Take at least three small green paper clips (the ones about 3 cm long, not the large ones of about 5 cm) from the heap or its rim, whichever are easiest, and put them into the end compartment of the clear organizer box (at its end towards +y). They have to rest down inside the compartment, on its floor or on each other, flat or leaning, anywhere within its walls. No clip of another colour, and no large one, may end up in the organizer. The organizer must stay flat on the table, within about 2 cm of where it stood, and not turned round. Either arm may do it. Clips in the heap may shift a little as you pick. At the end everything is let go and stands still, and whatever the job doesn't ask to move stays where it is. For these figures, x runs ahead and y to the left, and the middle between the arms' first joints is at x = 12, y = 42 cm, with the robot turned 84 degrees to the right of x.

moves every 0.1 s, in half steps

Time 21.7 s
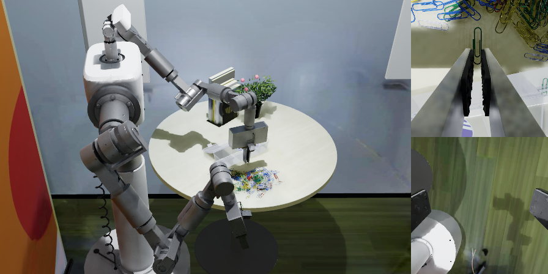C534 R529804541528596505515501401094e467790517 L542813665498600504407500463006e487749714

L467442491515482508500
L443436502515482506500
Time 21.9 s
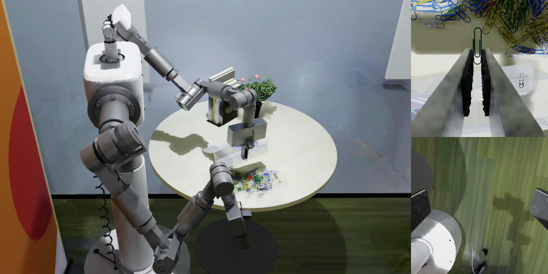C534 R529804541528596505515501401094e467790517 L537806663496600509410500457006e488746709

L430442512515482508500
L423448520513480508500e499502504
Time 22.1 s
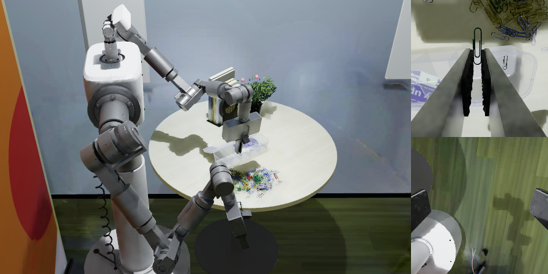C534 R529804541528596505515501401094e467790517 L530800665492599514414500449006e488746709

L431456521513480508500e501498504
L441462518515482510500
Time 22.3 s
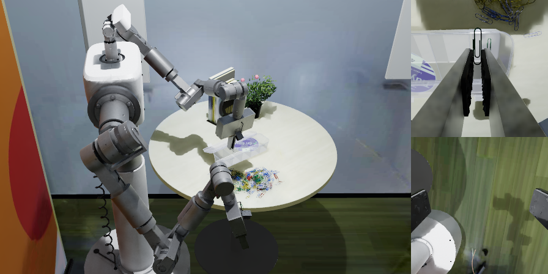C534 R529804541528596505515501401094e467790517 L523795668488598518418500443006e488746708

L469480508507490505500
L492494499
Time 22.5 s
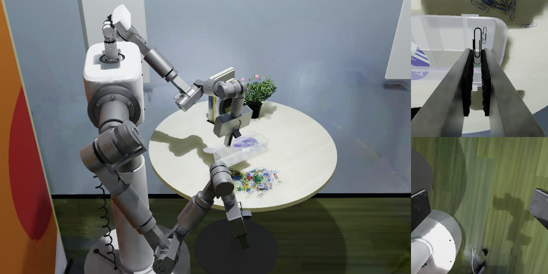C534 R529804541528596505515501401094e467790517 L520793668486597520419501441006e488746707

hold
hold
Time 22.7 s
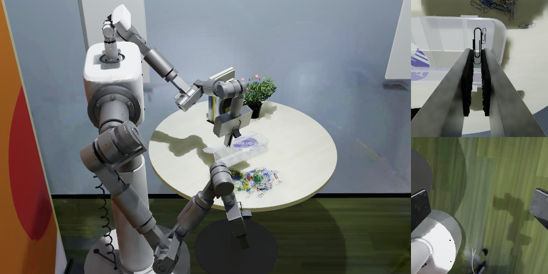C534 R529804541528596505515501401094e467790517 L520793667486597520419500441006e488746707

hold
L493552509e486530514
L470646524e456586542
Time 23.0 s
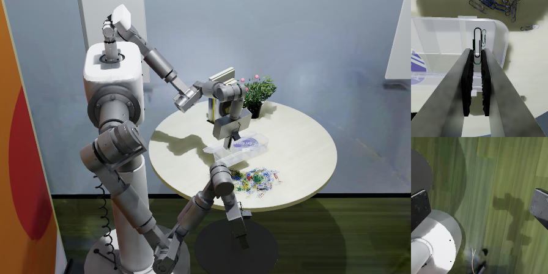C534 R529804541528596505515501401094e467790517 L519802668486597519419500441006e485751710

L458666528e445598547
L471588518e468552524
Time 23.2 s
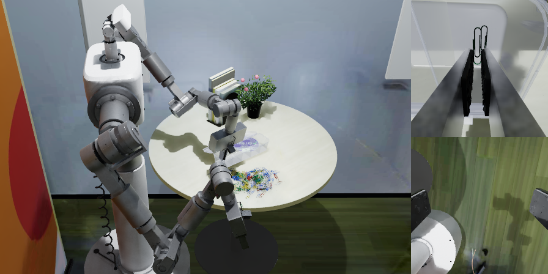C534 R529804541528596505515501401094e467790517 L515818672485597520420500440006e481760715

L491520507
hold
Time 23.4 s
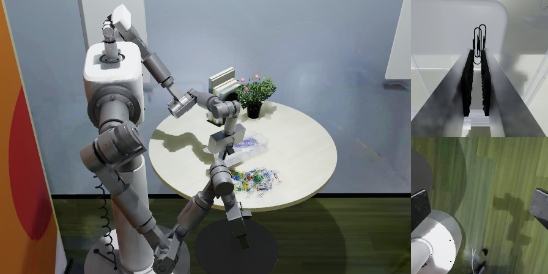C534 R529804541528596505515501401094e467790517 L514819673485597520420500440006e480761715

hold
hold
L500496498500502500514
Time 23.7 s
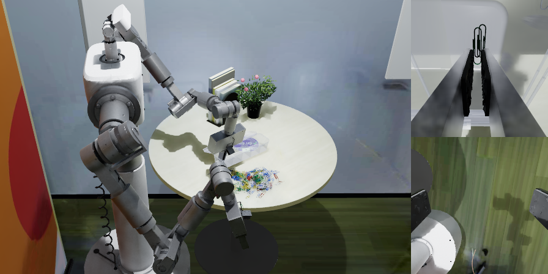C534 R529804541528596505515501401094e467790517 L514819673485597520420500440006e480761715

L500494498500502500509
L503474496
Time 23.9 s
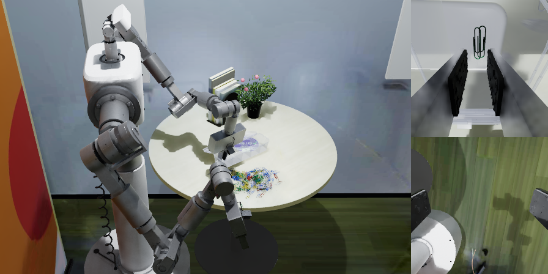C534 R529804541528596505515501401094e467790517 L514817672486597520419500441016e480761715

L505456497
L493438505
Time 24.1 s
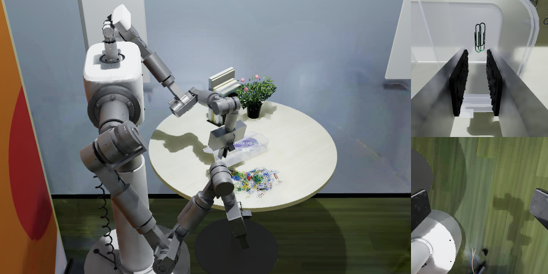C534 R529804541528596505515501401094e467790517 L515814672486597520419500442016e481759714

L482426516
L465434534495500491500
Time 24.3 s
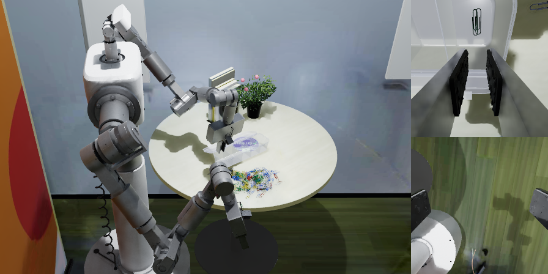C534 R529804541528596505515501401094e467790517 L512803674488597519419501442016e481759715

L451448548492500483500
L444458557492500483500
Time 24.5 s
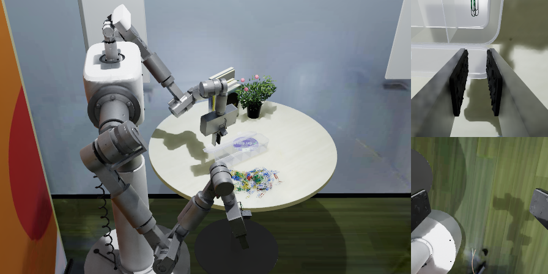C534 R529804541528596505515501401094e467790517 L507798679494599515419504442016e479763720

L444456555490500483500
L451460548490500483500e488518557
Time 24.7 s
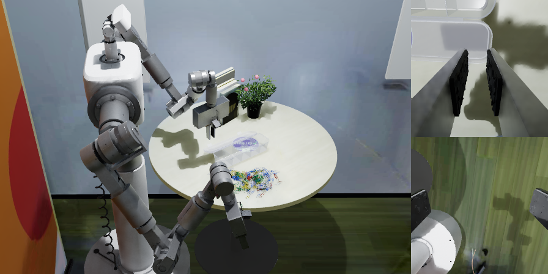C534 R529804541528596505515501401094e467790517 L501793684501599512419508441016e476767724

L458466541491500481500e496508556
L479482523495502489500
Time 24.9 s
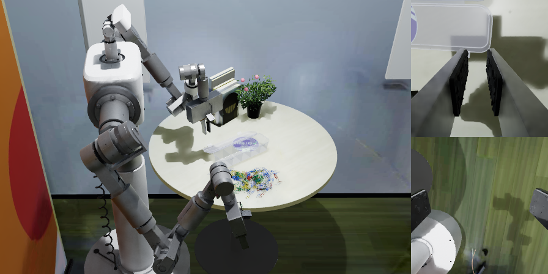C534 R529804541528596505515501401094e467790517 L497790688507599509420511441016e476767729

L493496507
hold
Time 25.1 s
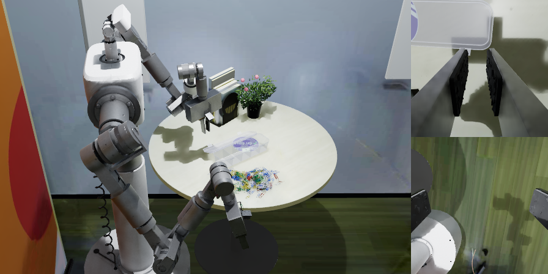C534 R529804541528596505515501401094e467790517 L497790689507599509420511441016e476768730

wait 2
R505502511500494500500e504498503
R513504538498476502500e515496508
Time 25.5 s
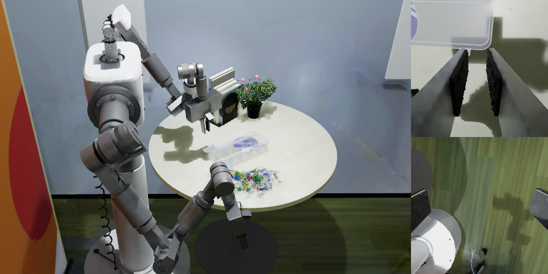C534 R529805543526596505519500402094e468790517 L497790689507599509420511441016e476768730

R518506577496454501500e532490519
R525506610496434501500e545484526
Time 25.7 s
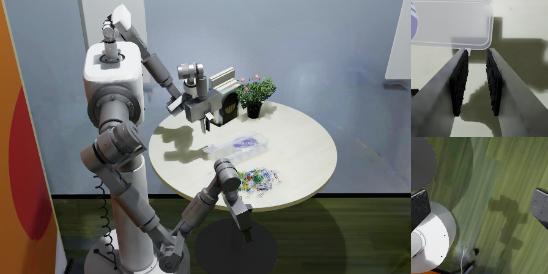C534 R531805549525597508532499405094e470789519 L497790689507599509420511441016e476768730

R522508632494418503500e558478532
R517510644492408501500e566470537
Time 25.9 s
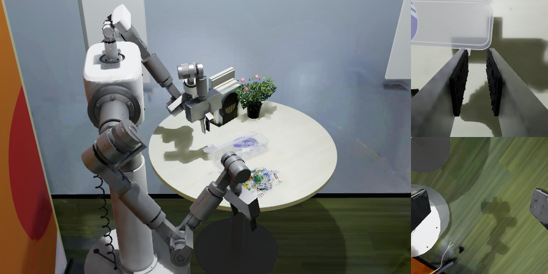C534 R533807567519597513567497425094e478786523 L497790689507599509420511441016e476768730

R508514644488404500500e569464538
R500518633486404502500e573456538
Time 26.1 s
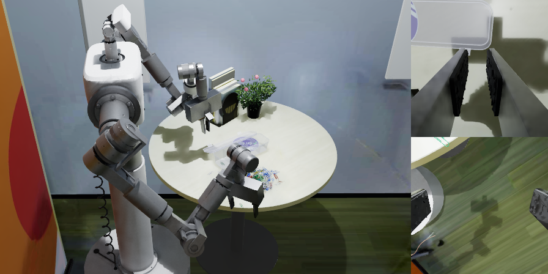C534 R534809582514598514589494455094e485782527 L497790689507599509420511441016e476768730

R496522615483406504500e573452538
R495526592483414504500e570448536
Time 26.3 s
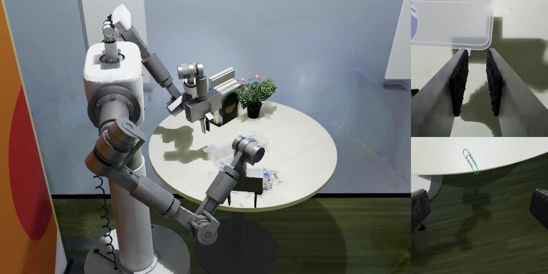C534 R533812594508599512599494488094e492777531 L497790689507599509420511441016e476768730

R496526570483424504500e562448531
R502524547483436504500e555450528
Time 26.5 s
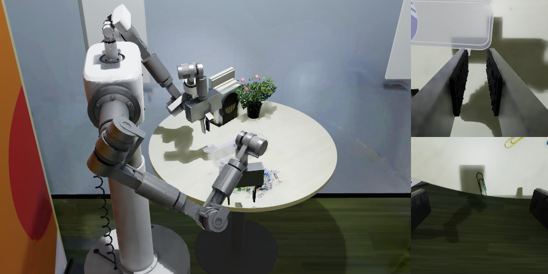C534 R532815600503600507599496516094e498772534 L497790689507599509420511441016e476768730

R506520529485450504500e545456522
R506516515487464504500e534464517
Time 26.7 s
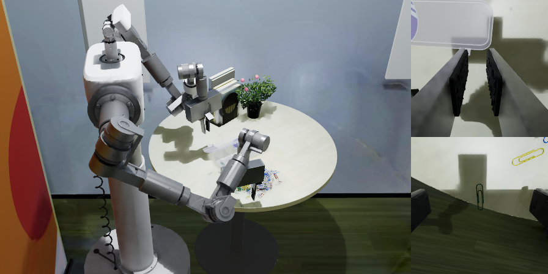C534 R533817602502600503596498530094e502768535 L497790689507599509420511441016e476768730

R505508507494480501500e519478511
R503502505498492500500e508492503
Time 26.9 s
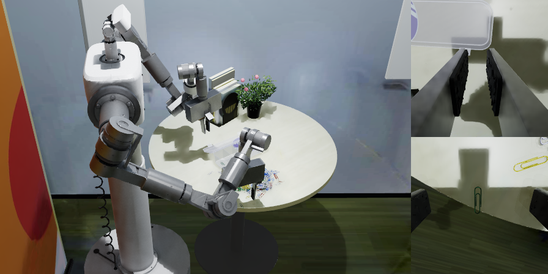C534 R533818603500600500593500537094e504766537 L497790689507599509420511441016e476768730

hold
hold
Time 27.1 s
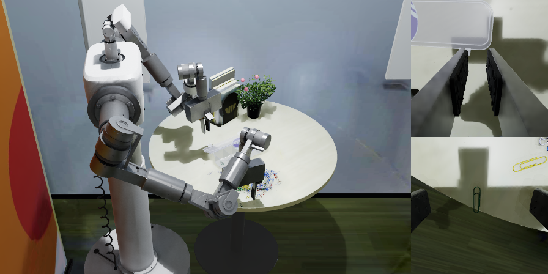C534 R533818603501600500592500538094e504766537 L497790689507599509420511441016e476768730

hold
hold
R500502500500500500460
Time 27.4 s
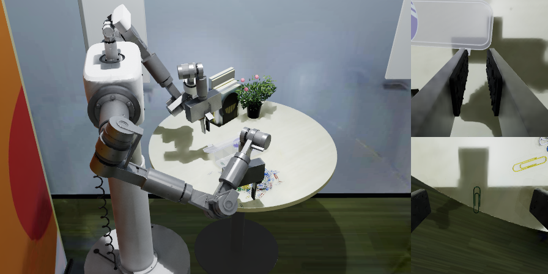C534 R533818603501600500592499538085e504766537 L497790689507599509420511441016e476768730

R498504500500502500460
R498504498500502500460
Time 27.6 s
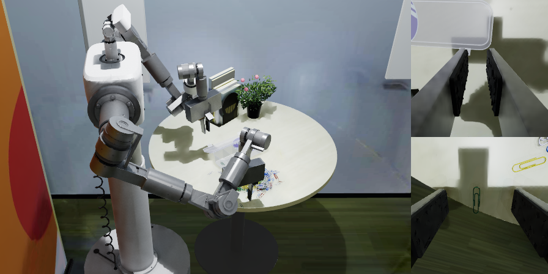C534 R533818603501600500592499538052e504766537 L497790689507599509420511441016e476768730

R500504498500500500460e484516510
R500504500500500500474e482518514
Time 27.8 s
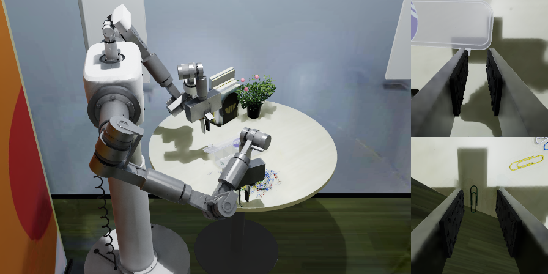C534 R534818603501600500592499538026e503767537 L497790689507599509420511441016e476768730

R496508501500502500491
R496506499
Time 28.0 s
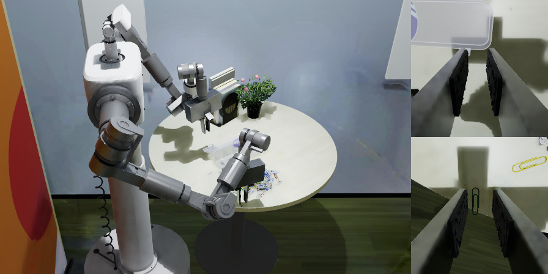C534 R533819603501600500593499538022e502768538 L497790689507599509420511441016e476768730

R498506498
R500506498
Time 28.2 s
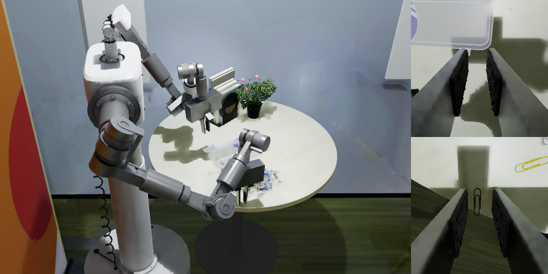C534 R533819603501600500593499538021e502769538 L497790689507599509420511441016e476768730

R498506500e486512510
R498504500500502500500e484514512
